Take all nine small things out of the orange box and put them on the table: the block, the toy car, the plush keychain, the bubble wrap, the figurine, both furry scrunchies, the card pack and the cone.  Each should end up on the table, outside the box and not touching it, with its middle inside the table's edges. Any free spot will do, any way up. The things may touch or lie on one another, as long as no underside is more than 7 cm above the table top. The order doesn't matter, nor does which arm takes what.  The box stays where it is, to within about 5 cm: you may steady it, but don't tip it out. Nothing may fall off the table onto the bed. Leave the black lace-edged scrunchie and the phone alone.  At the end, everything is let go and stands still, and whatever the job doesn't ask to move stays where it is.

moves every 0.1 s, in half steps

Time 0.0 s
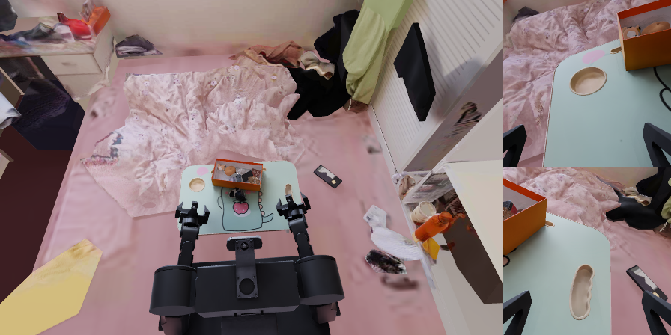C558 R541804401492534594594471519099e572801284 L429808392493537593596528496099e418801273

L516496507490506501494
L525492512480510501494
L544472529478516500488
L549458538478518504488
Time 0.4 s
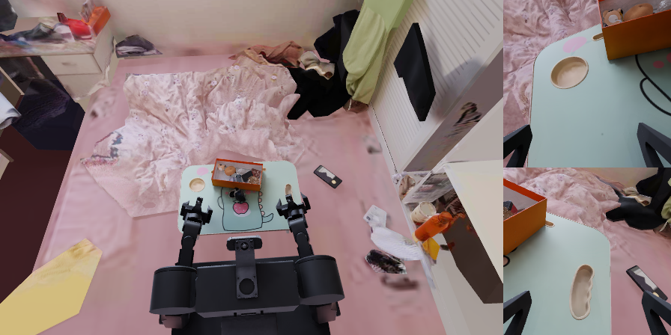C558 R541804401492534594594471519099e572801284 L434810393498551586596526486090e417801277

L551458538476520504488
L552464534474520502488
L548466534474520504488
L550470536472520504488
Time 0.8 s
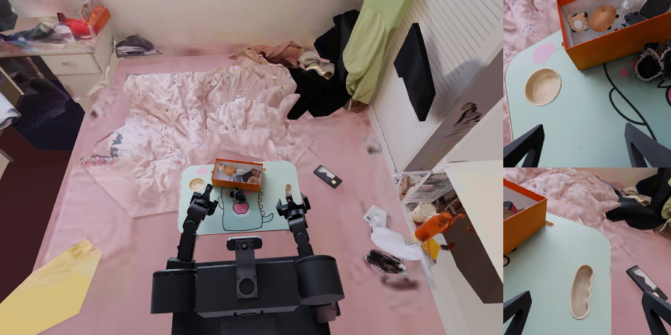C558 R541804401492534594594471519099e572801284 L445803399509568573592523467068e416800295

L552478536470518504488
L558480536468518502489
L566482535466518500495
L564482537466516500500
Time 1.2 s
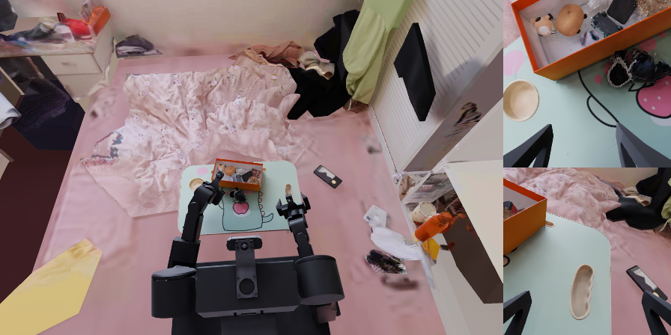C558 R541804401492534594594471519099e572801284 L457798405515585550585514450053e418793317

L565486539466512500500e447412624
L567490539466508500500e408368640
L510502529478508520500
L508506533479496513500
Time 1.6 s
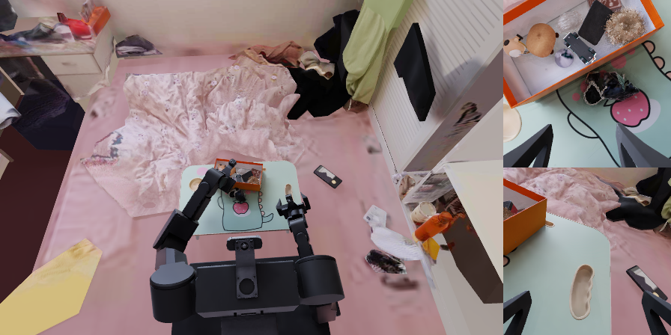C558 R541804401492534594594471519099e572801284 L469794411520592533583502444053e410775339

L551514522472490500500e514422579
L548510526477494506500
L545492539484486505500
L558508534478474500500e562446563
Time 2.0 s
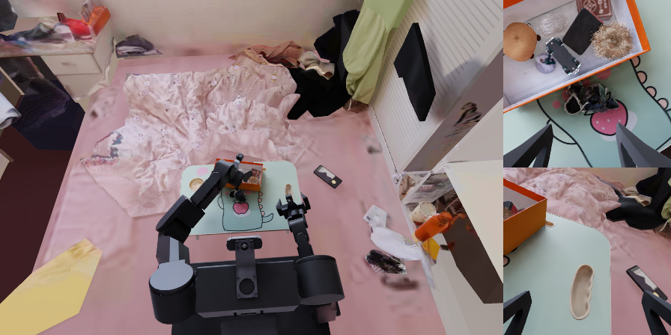C558 R541804401492534594594471519099e572801284 L479796416518597519588493453053e415764351

L543516521484486503500e541452547
L538506527488484503500
L532512526482472503500
L535512521486480501500
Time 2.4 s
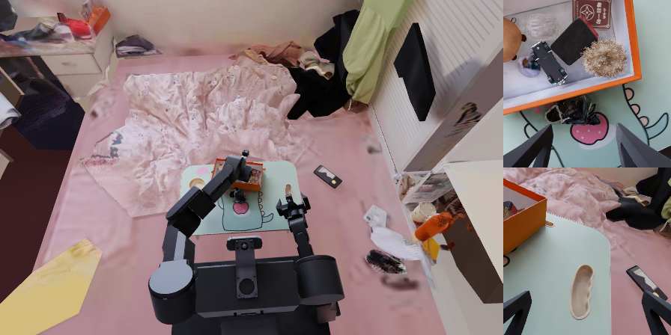C558 R541804401492534594594471519099e572801284 L487798420515598510594489466053e425757359

L539508517490486499500e542462529
L523512518490484501500e530454528
L506510527493484508500
L521508518492488501500
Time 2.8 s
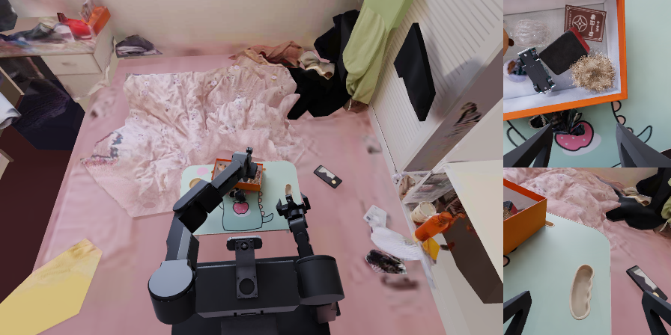C558 R541804401492534594594471519099e572801284 L493799423514599506596488476053e433751363

L522510506492492499500
L510510507496494500500e515470515
L501510508498494500500e505466514
L487508513501496508500
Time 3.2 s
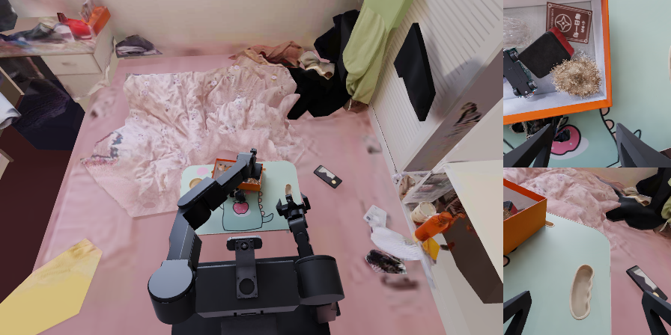C558 R541804401492534594594471519099e572801284 L497801423515599504597487479053e437748365

L491514509498494502500
L498518506
L504514500e509482509
L506510496e507482509
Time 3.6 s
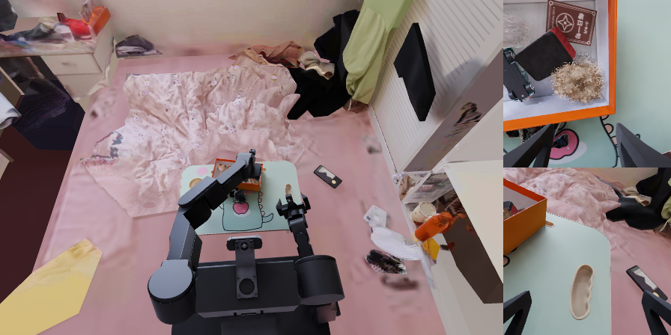C558 R541804401492534594594471519099e572801284 L497805423516599502597485481053e438746366

L492500505502500506500
L493494510
L493496508
L496496506
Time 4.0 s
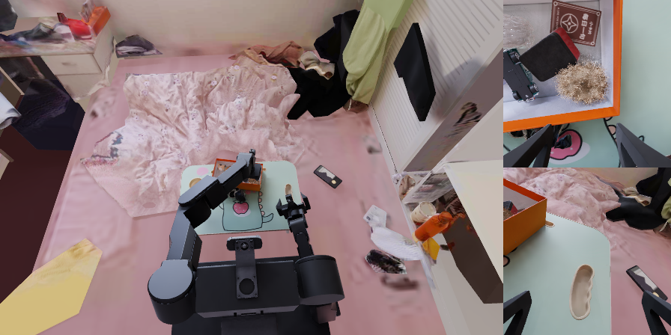C558 R541804401492534594594471519099e572801284 L496805424514599503597487481053e438745366

L500496504
L500496504
hold
hold
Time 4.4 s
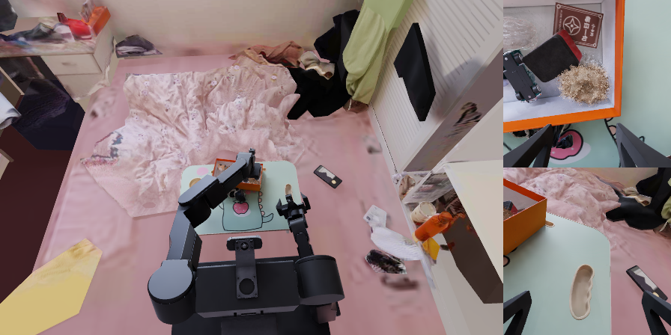C558 R541804401492534594594471519099e572801284 L496804425514599503597487482053e439745366

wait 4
L502506504502500502494
L503512510504500502494
L507532515
L505546514504500504500
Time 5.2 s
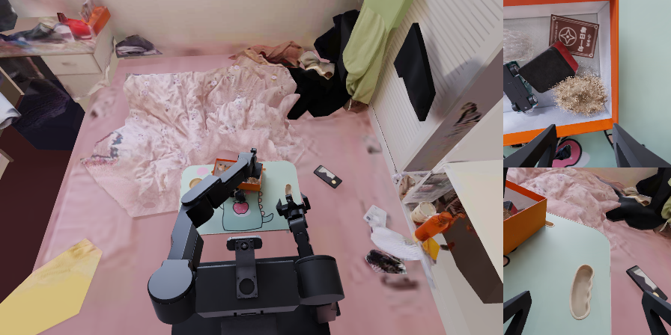C558 R541804401492534594594471519099e572801284 L498806428514599506597488481047e442745367

L498542506
L496542498e516500499
L496544496e514502499
L492536495
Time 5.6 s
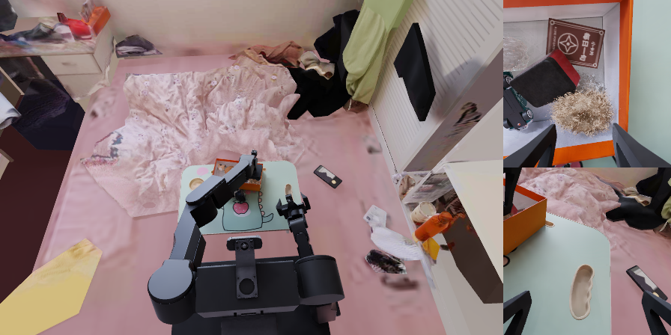C558 R541804401492534594594471519099e572801284 L498812429513599507598489481047e446744367

L498530494
L500530494
L501530492
L499532490
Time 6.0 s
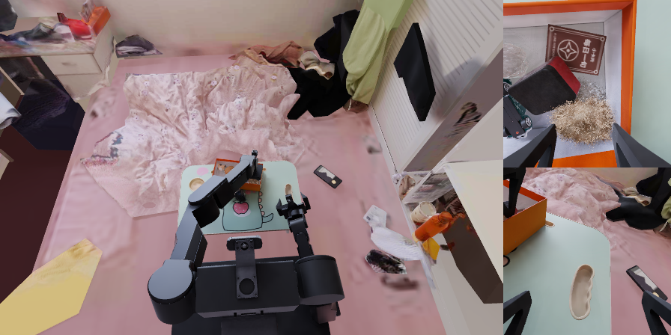C558 R541804401492534594594471519099e572801284 L499814430513599508598489481047e448744367

L499534488
L497532488
L499530486
L501530488
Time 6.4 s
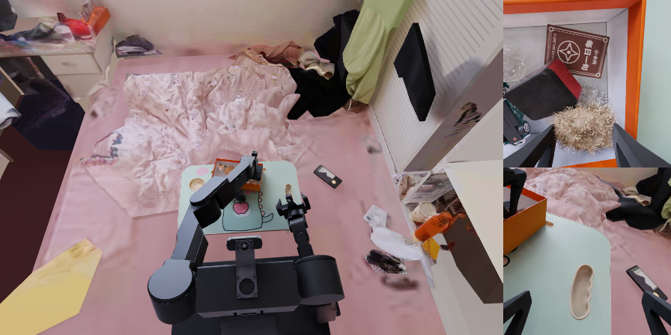C558 R541804401492534594594471519099e572801284 L499816430512599508598489481047e449745366

L501528486
L499524486
L499520486
L497520488
L499520488
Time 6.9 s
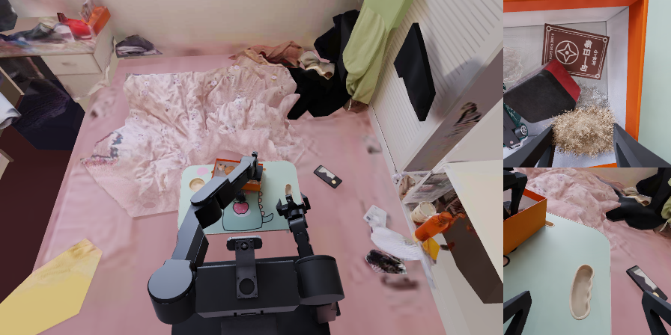C558 R541804401492534594594471519099e572801284 L499817430512599508598489481047e450745366

L499520488
L499516490
L500508494
hold
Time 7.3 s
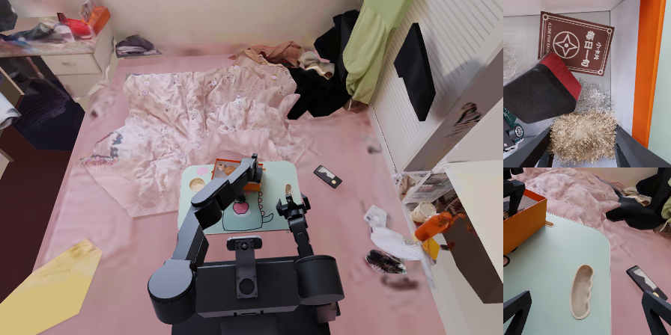C558 R541804401492534594594471519099e572801284 L498819429512599506598489482047e450746366

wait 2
L502500498500500500494
L500500498500500500494
L500500500500500500488
L498500500500500500488
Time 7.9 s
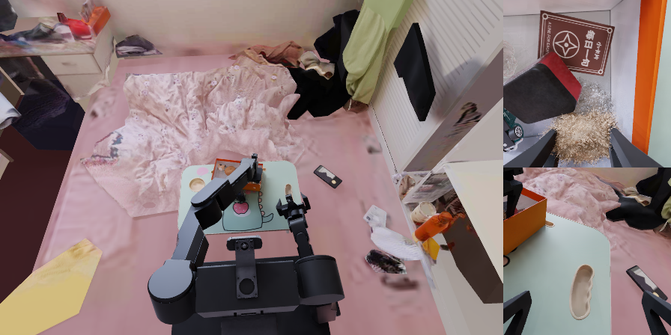C558 R541804401492534594594471519099e572801284 L498819429512599506598489482038e450746366

L498500500500500500488
L498500500500500500494
L498500500500500500494
L498486504500500500494
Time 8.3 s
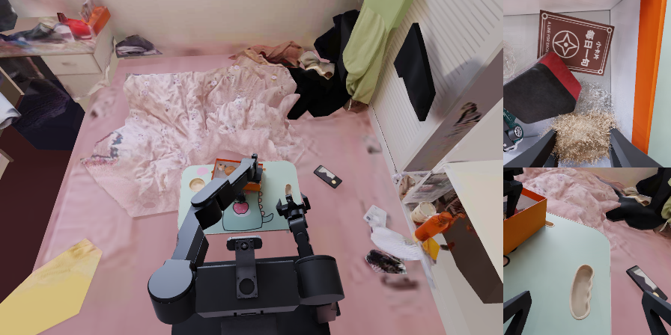C558 R541804401492534594594471519099e572801284 L499819428512599506598489482038e450746366

L495470508500500500504
L495440516
L486420525
L483392535506500498500
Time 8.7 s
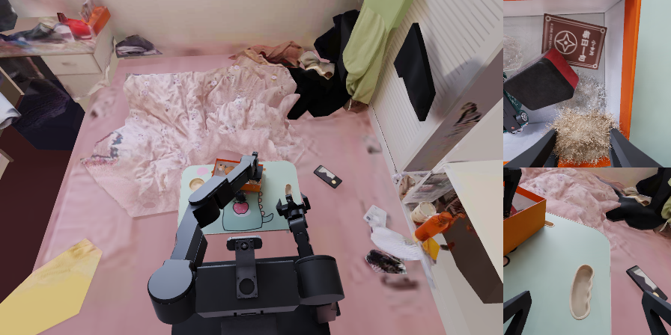C558 R541804401492534594594471519099e572801284 L498812428511599503598490481038e447744367

L486382531506502498500
L499414492506508496500
L509448459504514496500
L512472445502518496500e448492498
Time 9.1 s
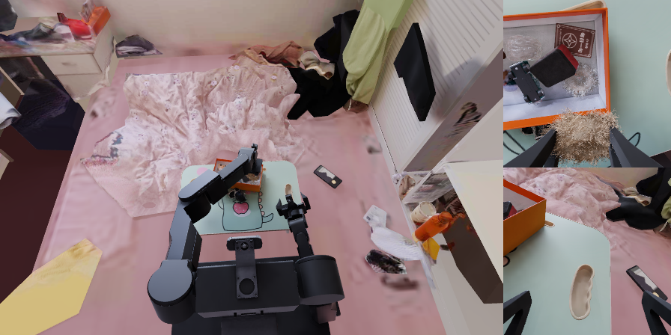C558 R541804401492534594594471519099e572801284 L498798425513599505597488477038e439739368

L515502437502516498500e460498497
L509512434504516502500
L513514431502516500500
L507514452498510500500
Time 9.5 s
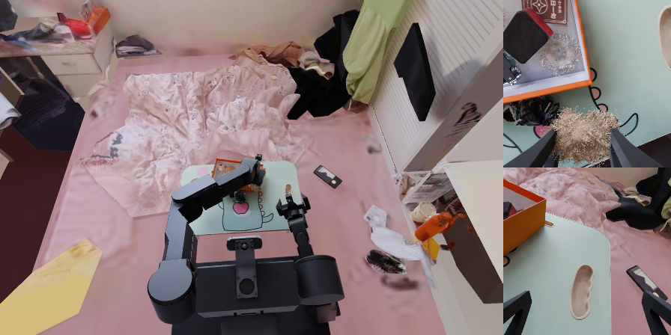C558 R541804401492534594594471519099e572801284 L501800413513599504594489468038e433740367

L507518452498510500500
L506516450502510500500e482498499
L509526430500514498500e480502497
L505542438500514502500
